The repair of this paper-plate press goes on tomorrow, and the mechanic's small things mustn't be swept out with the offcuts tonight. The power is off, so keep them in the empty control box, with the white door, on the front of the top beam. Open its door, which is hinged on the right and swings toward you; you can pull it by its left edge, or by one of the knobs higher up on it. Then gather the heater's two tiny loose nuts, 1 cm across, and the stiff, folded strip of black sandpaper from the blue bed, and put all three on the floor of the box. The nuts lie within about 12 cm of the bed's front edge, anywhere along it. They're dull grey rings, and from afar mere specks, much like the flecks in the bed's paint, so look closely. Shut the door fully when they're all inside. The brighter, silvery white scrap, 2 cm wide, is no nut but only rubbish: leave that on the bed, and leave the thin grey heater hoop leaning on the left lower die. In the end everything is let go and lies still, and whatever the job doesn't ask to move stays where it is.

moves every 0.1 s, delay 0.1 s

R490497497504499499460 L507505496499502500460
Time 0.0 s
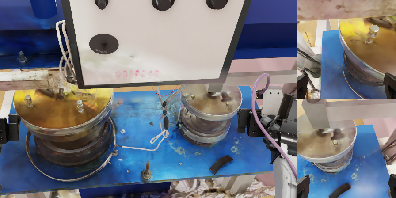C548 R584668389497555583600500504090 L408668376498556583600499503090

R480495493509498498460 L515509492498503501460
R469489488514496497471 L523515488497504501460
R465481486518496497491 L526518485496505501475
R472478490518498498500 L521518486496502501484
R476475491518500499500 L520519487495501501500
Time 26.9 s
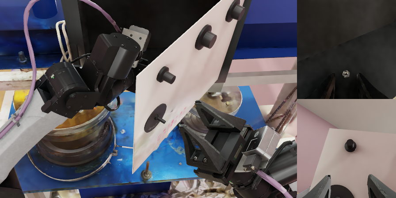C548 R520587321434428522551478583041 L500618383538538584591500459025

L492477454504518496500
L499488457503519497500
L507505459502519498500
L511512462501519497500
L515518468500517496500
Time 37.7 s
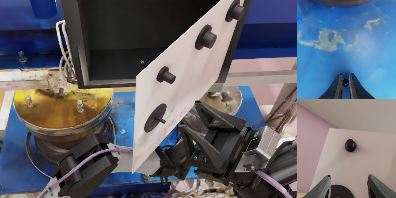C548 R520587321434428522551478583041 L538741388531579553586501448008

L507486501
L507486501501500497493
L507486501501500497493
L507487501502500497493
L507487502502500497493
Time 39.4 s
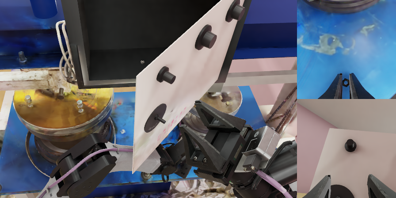C548 R520587321434428522551478583041 L540738389532579553586499448008

hold
hold
L497493499504496501493
L494485496507492501493
L485470487512487501493
L476459476515484501493
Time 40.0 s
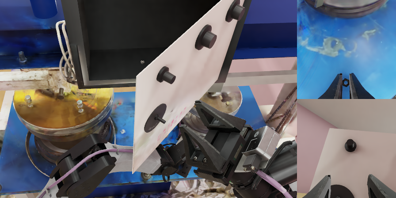C548 R520587321434428522551478583041 L539735389530576558588501452008

L463456466517484501493
L455457464517484501493
L449460465516486501493
L449461467516488500493
L448461467515491500493
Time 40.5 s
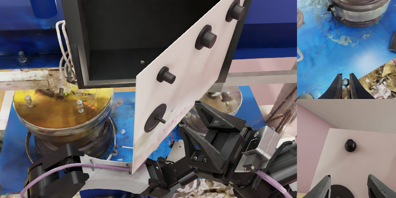C548 R520587321434428522551478583041 L530713373525561575594505466008

L448460467514494500493
L450459468513496500493
L451458469513497501493
L452458471512498502493
L453459473512500503493
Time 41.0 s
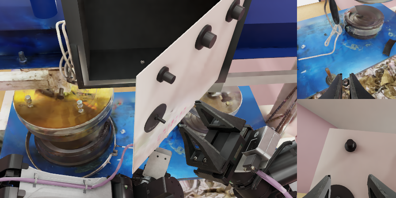C548 R520587321434428522551478583041 L515691357528545585595500469008

L454457477511501504493
L456456479511502505493
L460454483511502505493
L463452485511503506493
L469446491511504507493
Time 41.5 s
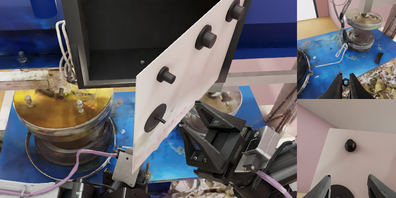C548 R520587321434428522551478583041 L501666345536532588593494464008

L473441494510505506493
L478439500510505507493
L482440503509506508493
L489442510508506510493
L495444514507507511493
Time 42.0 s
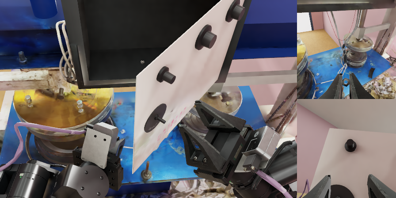C548 R520587321434428522551478583041 L491636343544520588590490457008

L503450523505507512493
L513456527503508513493
L524472531500507516493
L531483533497508517493
L534501535494506518493
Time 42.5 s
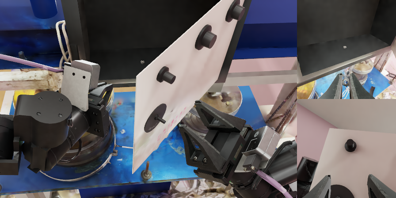C548 R520587321434428522551478583041 L486607356543514589590488458008

L534513536492505518493
L529524523493505516493
L527533523491503516493
L525537525490501515493
L522532526491499512493
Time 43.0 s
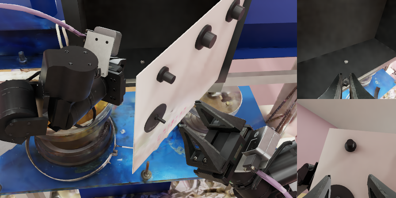C548 R520587321434428522551478583041 L492604368541523588591493460008

L522538523490498512493
L519539517490498511493
L516536515491498509493
L514534514492498508493
L514531512493498507493
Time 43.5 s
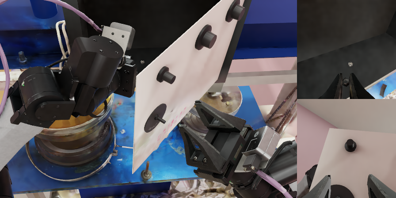C548 R520587321434428522551478583041 L495610376534532588594496465008

L515529512494499507493
L515528512494499506493
L514527512495499506493
L514526511495499506493
L514527511495499507493
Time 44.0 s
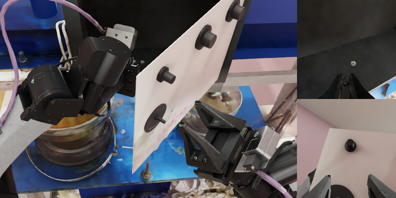C548 R520587321434428522551478583041 L495613378531535588595496468008

L515526510495499507493
L513524509495500507493
L511521507496500506493
L509519506496500505493
L510518506497501505493
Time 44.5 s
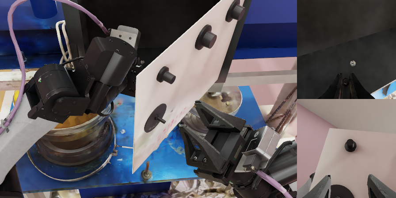C548 R520587321434428522551478583041 L496615379530537588595497469008

L510518506497501505493
L510517505497501505493
L510515504497501505493
L507511502498501504493
L502503500
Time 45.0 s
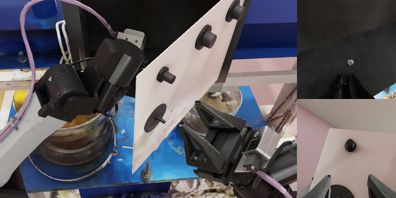C548 R520587321434428522551478583041 L499620381528540587595500469008

L497498498
L497498498
L497499498
L497498498
L498499498
L498499498
L498499499
L498499499
L498499499
L498499499
L498499500
hold
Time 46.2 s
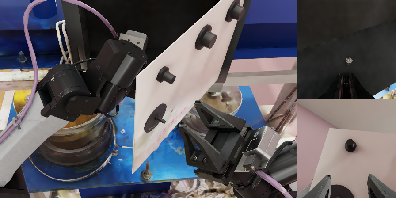C548 R520587321434428522551478583041 L499620381528542586595500469008

hold
hold
hold
L501499501501500499540
L501499501500500499540
L501498501501500499527
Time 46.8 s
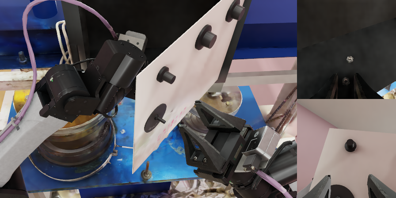C548 R520587321434428522551478583041 L498620381528542586595501468032

L502498501
L502498501
L502498501
L502498501
L498490490502502499500
L494483479504504499500
L490477466506507500500
L485474458507508500500
L482478463507507501500
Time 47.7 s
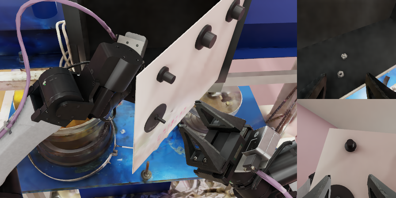C548 R520587321434428522551478583041 L498616374534538586593501463046

L486490469506507502500
L492502473505508504500
L501514475504510503500
L506518477503511501500
L511525483502511499500
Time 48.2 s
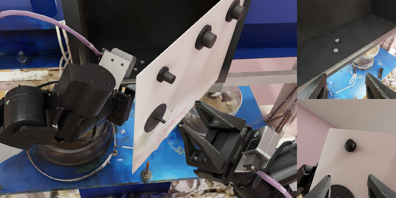C548 R520587321434428522551478583041 L494616361544535583587506451046

L517528486500512497500
L520529489499511496500
L524529492499511495500
L525530495498511495500
L525532496498510495500
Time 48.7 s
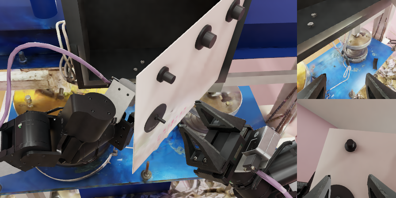C548 R520587321434428522551478583041 L499631357553537576580507441046

L520519497498508495500
L519519499498507495500
L520521501498507494500
L521532502498507496500
L518524501498506497500
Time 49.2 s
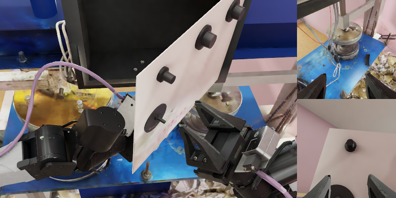C548 R520587321434428522551478583041 L506644357559539570575504434046

L519521501498505496500
L522522503498505495500
L525535505497505497500
L521531504498504499500
L523530504498504499500
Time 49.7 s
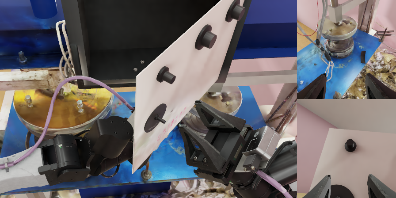C548 R520587321434428522551478583041 L512656359563541566572501431046

L524529505498504498500
L526535507497504498500
L521531505497504499500
L522530505498504499500
L523529505498504498500
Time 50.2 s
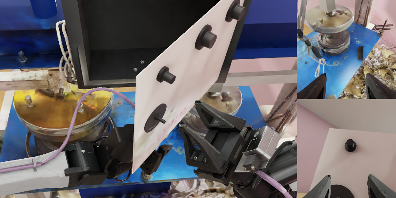C548 R520587321434428522551478583041 L519668362565543562569499428046

L527536507498503499500
L521531505498503500500
L521531506498502500500
L522529507498502499500
L526536509498502499500
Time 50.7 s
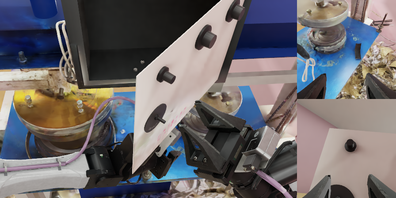C548 R520587321434428522551478583041 L526679365566545560568498426046

L520532506
L521531506498501499500
L522529507498501499500
L527535509
L522527507
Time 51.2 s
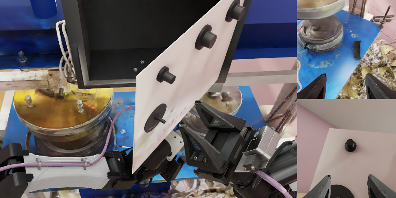C548 R520587321434428522551478583041 L534693368566548558567498426046

L525521507498500498500
L528516509499500496500
L534521511499499496500
L525521508498499497500
L524525507498499499500
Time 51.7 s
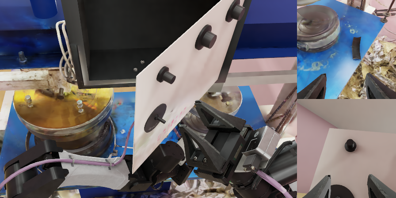C548 R520587321434428522551478583041 L542705372565550557567498426046

L527523508498498498500
L533527510499498498500
L525523507498498499500
L523526506499497500500
L526525507499496500500
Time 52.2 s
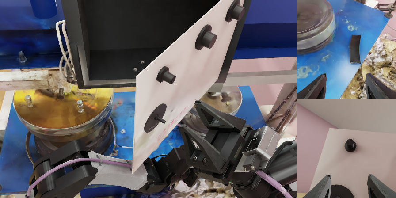C548 R520587321434428522551478583041 L551715376564552557567498426046

L531528509499495500500
L523527507499496501500
L518527503499496502500
L515524501499496502500
L516522502499496502500
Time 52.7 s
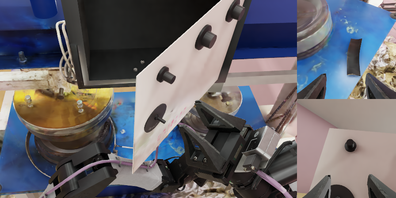C548 R520587321434428522551478583041 L560723380562551559570498428046

L513522501499496503500
L509522500498496503500
L507520499498497503500
L506520498498497503500
L506519498499497503500
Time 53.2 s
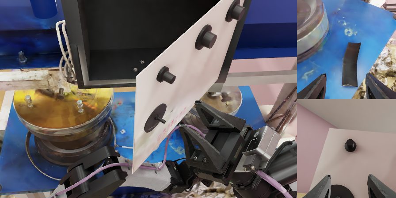C548 R520587321434428522551478583041 L565726382561551561571499430046

L506520498499497503500
L505520498499497503500
L503518497498498503500
L501516497498498503500
L500514496498498503500
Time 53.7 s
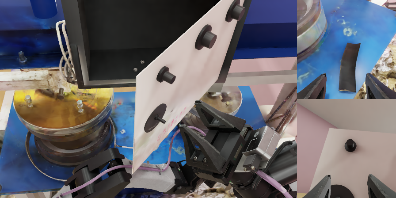C548 R520587321434428522551478583041 L568729383560552562572499431046

L500513497498498502500
L499514496498498502500
L499515496498498502500
L499513496
L500508498
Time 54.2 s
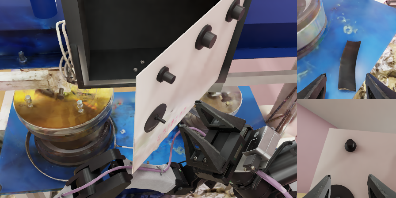C548 R520587321434428522551478583041 L568731382558553562573499432046

hold
L501497501
L500497501
hold
hold
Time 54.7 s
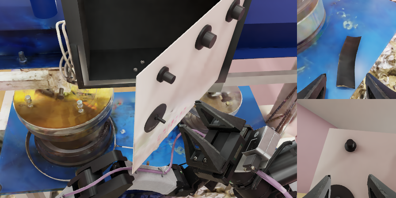C548 R520587321434428522551478583041 L568732382557554562574500432046

L502503503501501500500
L505508506501502500500
L506514507
L507517506500504500500
L506516505500504500500
L505510505501504499500
L505505505501503499500
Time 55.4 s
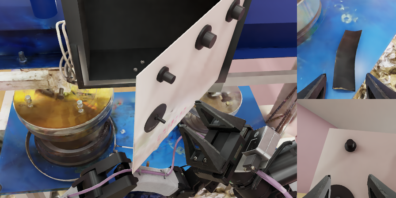C548 R520587321434428522551478583041 L569738383557555561573500432046

L505504503501503498500
L505506502501503499500
L504508502501503499500
L503510502
L503506502
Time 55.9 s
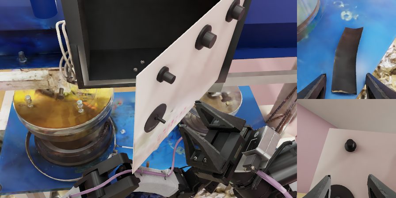C548 R520587321434428522551478583041 L570740383558554561573500431046

L502505501
L501505501
L501505501
L501505501
L501505501
L500505501
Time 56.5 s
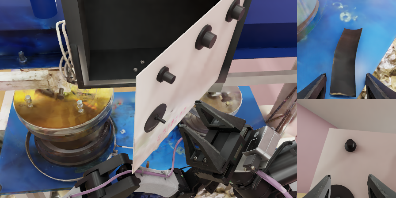C548 R520587321434428522551478583041 L570740383559553561572499431046

L500505501
L499505500
L499505499
L498505499
L498505499
